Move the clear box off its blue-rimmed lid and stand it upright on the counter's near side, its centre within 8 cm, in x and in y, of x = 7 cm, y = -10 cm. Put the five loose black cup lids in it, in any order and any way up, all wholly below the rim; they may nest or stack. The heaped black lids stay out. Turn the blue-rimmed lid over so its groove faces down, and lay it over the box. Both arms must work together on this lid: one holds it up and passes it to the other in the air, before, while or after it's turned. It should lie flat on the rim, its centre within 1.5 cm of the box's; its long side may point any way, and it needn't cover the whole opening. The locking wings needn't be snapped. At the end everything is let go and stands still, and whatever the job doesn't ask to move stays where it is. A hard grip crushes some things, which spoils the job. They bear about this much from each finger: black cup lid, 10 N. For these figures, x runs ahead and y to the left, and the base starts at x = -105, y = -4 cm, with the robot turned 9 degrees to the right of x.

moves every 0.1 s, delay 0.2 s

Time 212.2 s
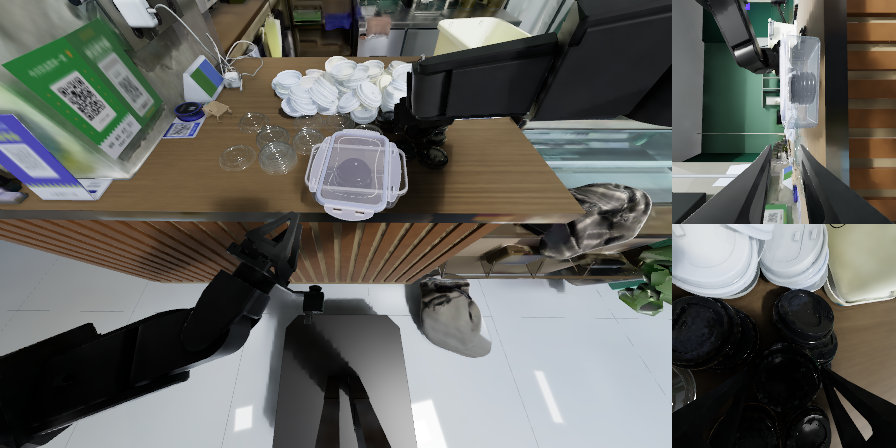C560 R555579369532583545595471485080e589509307 L482566291545500589500600500031e384574235

R506497500
R505496500
R505496500
R505495500
R505495500
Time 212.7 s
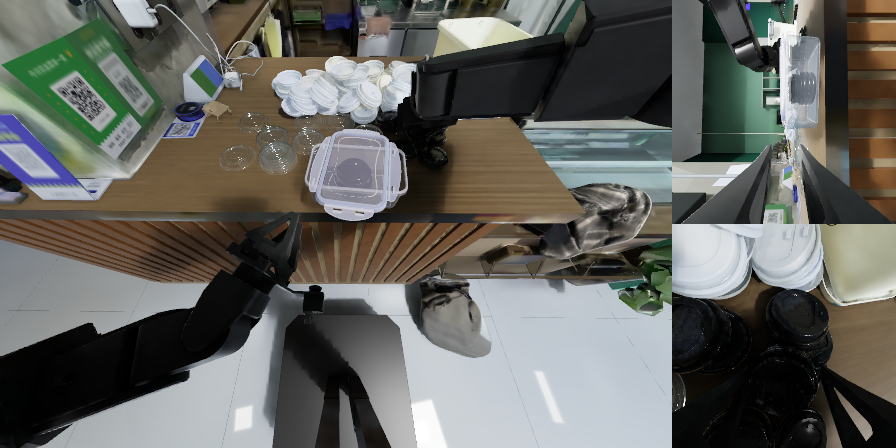C560 R557579369533583545595472484080e591509306 L482566291545500589500600500031e384574235

R504495500
R503494500
R502495500
R500494500
R499494500
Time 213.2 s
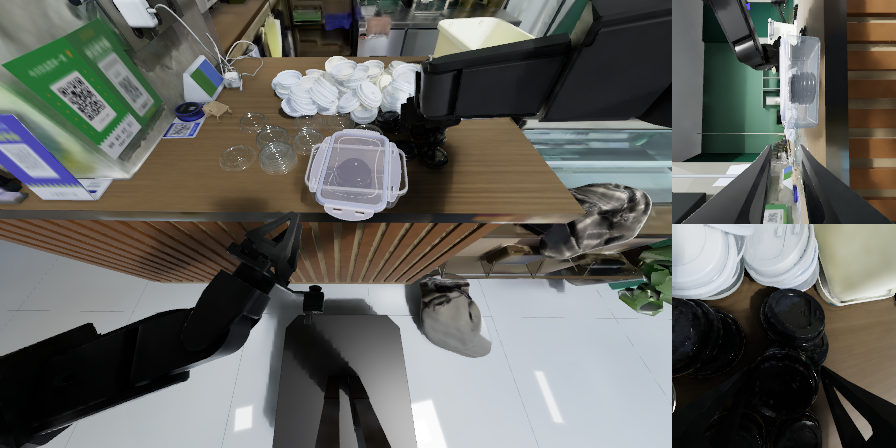C560 R559579369533584544595472484080e592508306 L482566291545500589500600500031e384574235

R500494501
R500494501
R500495500
R500498499
hold
hold
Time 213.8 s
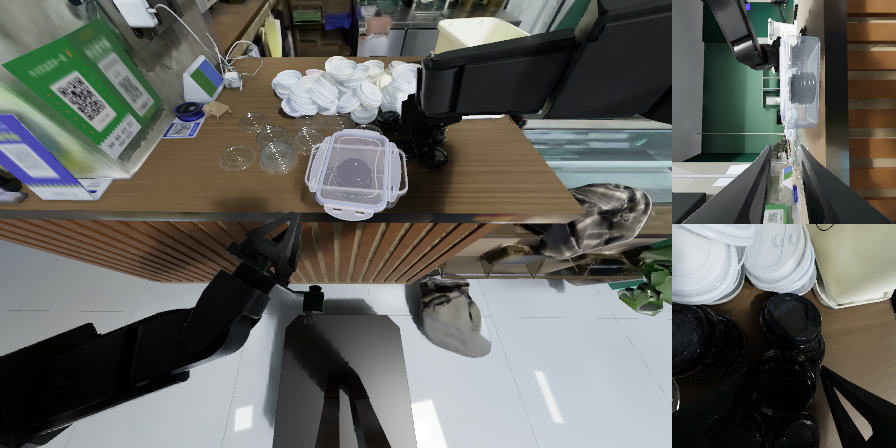C560 R559578370532583545595472483080e592508306 L482566291545500589500600500031e384574235

hold
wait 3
R499498500
R497497499
R494490498
R491484497
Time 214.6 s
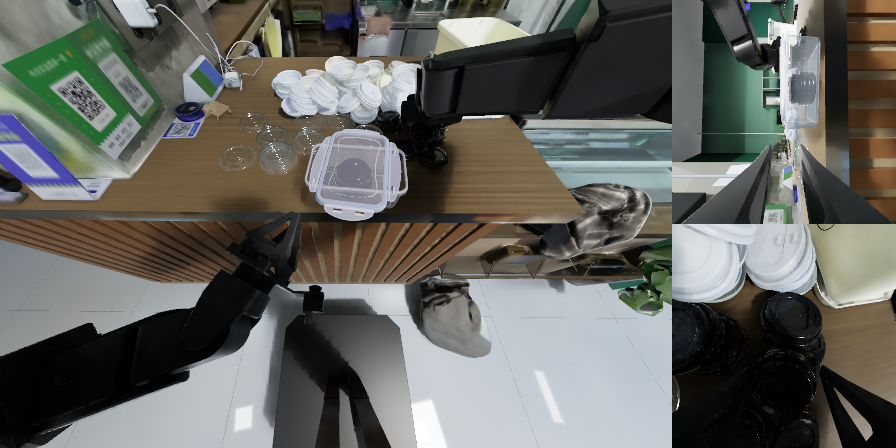C560 R559577370532583545595472484080e592507306 L482566291545500589500600500031e384574235

R489478497
R488478496
R495482497500497502495
R502486498499496503495
R516490498498497506492
